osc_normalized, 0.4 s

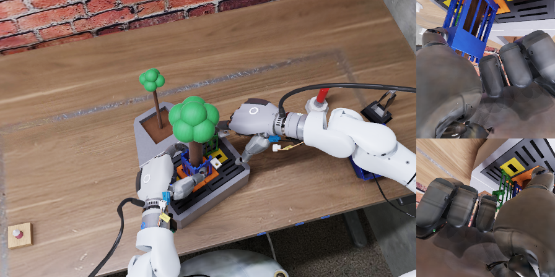R 478 -107 136, 5 24 -97, -92 -37 -14, 73, tips -68 -124 232, -66 -211 233, -26 -148 133, -5 -150 127, 11 -158 120. L 457 -7 147, 26 -62 -74, 92 38 1, 50, tips -78 139 218, -78 202 218, -34 149 119, -15 153 120, 4 157 115. Camera 37 86 1112, 44 -13 -89, -29 -96 0

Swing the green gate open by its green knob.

[0.004, 0.001, 0.000, 0.000, 0.000, 0.000, -0.59, 0.000, 0.000, 0.000, 0.000, 0.000, 0.000, 0.000, 0.000, 0.000, 0.000, 0.000, 0.000, 0.000, 0.000, 0.000, -0.001, 0.001, 0.000, -0.001, 0.000, 0.000, 0.90, 0.000, 0.000, 0.000, 0.000, 0.000, 0.000, 0.000, 0.000, 0.000, 0.000, 0.000, 0.000, 0.000, 0.000, 0.000]
